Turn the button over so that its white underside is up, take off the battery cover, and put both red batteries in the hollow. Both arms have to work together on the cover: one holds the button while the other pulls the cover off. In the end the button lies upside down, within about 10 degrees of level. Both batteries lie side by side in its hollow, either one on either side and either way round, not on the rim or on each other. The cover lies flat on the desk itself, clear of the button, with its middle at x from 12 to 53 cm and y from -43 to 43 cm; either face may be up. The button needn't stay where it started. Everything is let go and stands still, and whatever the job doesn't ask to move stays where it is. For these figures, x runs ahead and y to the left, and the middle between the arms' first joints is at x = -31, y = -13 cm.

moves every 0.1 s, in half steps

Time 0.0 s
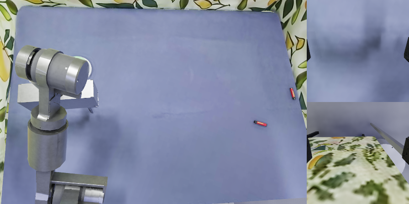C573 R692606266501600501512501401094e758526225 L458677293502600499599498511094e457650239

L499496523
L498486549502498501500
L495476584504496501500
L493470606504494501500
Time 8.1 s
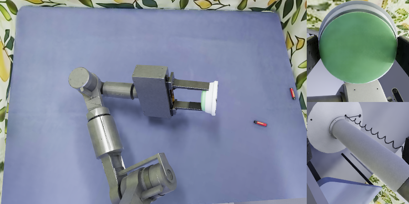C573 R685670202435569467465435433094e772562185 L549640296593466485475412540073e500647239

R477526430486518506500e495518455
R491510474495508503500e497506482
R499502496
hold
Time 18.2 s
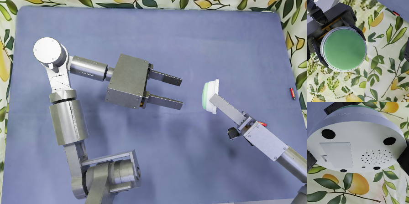C573 R552639296426506567465412468078e658672191 L532648300597514478511552585094e478646245

L473518515562514565500
L473514515559520566500
L470514516557526567500
L470514518551534568488e466450544
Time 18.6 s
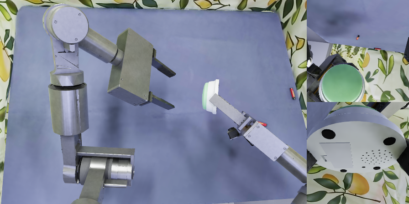C573 R552639296426506567465412468078e658672191 L527652303573566481512516598090e474638253

L470514516547538566488e470444545
L468512515540542567474
L468510515534544567478
L473506515527538556477
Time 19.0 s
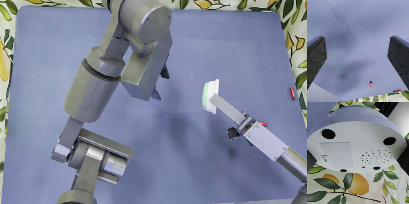C573 R552639296426506567465412468078e658672191 L520654306528595489539500592054e471627262

L479504513522532546483
L484504510515524534488
L490502505510516522493
L497500503505506510500
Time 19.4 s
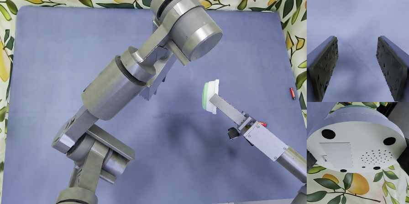C573 R552639296426506567465412468078e658672191 L517655308506600495553501585037e473622265

Le491492503
Le489494503
hold
hold
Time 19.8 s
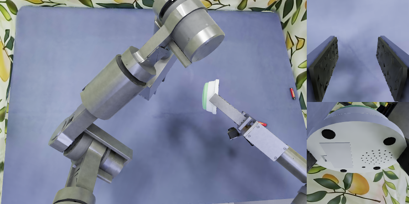C573 R552639296426506567465412468078e658672191 L517655308505600496553501585037e472621265

hold
R499504502501500496490e498500501
R498516508502500488490e495500509
R494532513502498480490e492500520
R491546516505496470490e489500530
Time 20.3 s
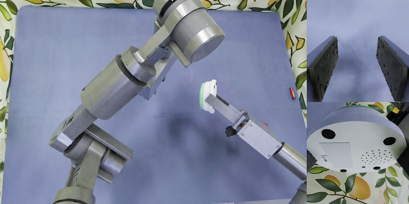C573 R551644298426513566455417466078e657672194 L517655308505600496553501585037e472621265

R490558518505492462490e484498539
R490566518506488454490e482496547
R493570515507486450490e480494552
R498572508508480446490e479492554
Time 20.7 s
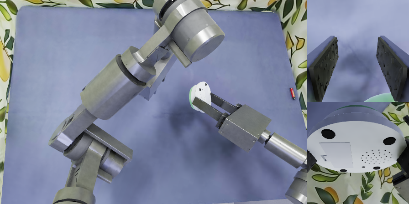C573 R550659301429536561433440457078e653671204 L517655308505600496553501585037e472621265

R502572501509474444490e479490556
R506566495508470446490e476488558
R511560491505468447490e476486558
R515552486505466449490e477484556
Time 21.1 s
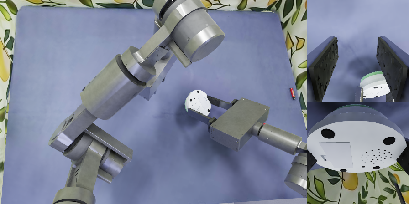C573 R552674299437561548426473438078e648668215 L517655308505600496553501585037e472621265

R520544481506464454490e478482552
R523536480504464457490e482484545
R523526480503468463490e482484540
R520518483500472471490e486486533
